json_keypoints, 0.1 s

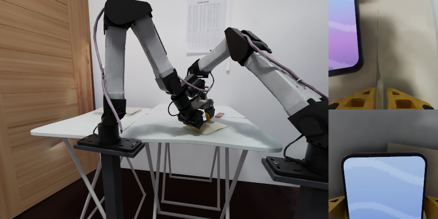R 376 7 23, 11 -10 -99, -43 -90 5, 71. L 251 17 18, 54 -36 -76, -57 -82 -1, 8. Camera -387 -21 221, 94 27 -20, 28 -96 0
{"right": {"points": [362.7, 19.0, 141.8, 395.2, 47.5, 21.0, 356.2, -34.4, 25.3]}, "left": {"points": [187.1, 59.8, 109.7, 243.3, 5.0, 17.8, 259.3, 28.3, 18.1]}}

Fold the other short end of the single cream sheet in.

{"right": {"points": [366.6, 15.9, 159.7, 402.7, 39.2, 41.1, 368.7, -31.0, 42.6]}, "left": {"points": [187.1, 58.2, 111.4, 247.2, 7.1, 20.4, 258.4, 23.7, 20.7]}}
